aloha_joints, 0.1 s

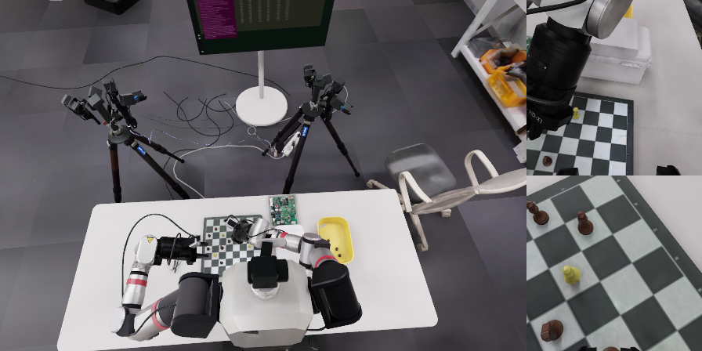R joints -58 -11 64 -60 147 -35 99, 359 129 75, 31 49 -81, 85 -53 0, 11. L joints 5 53 15 -108 -67 -85 -10, 217 248 294, 1 -85 -53, -98 -10 14, 40. Camera -90 7 1497, 48 -2 -88, -6 -100 -1
[0.079, 0.927, 0.268, -1.888, -1.161, -1.477, -0.167, 0.46, -1.016, -0.186, 1.125, -1.055, 2.563, -0.610, 1.730, 0.13]

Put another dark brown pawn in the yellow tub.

[0.091, 0.953, 0.252, -1.890, -1.150, -1.457, -0.163, 0.34, -1.015, -0.337, 1.082, -1.390, 2.568, -0.836, 1.813, 0.00]
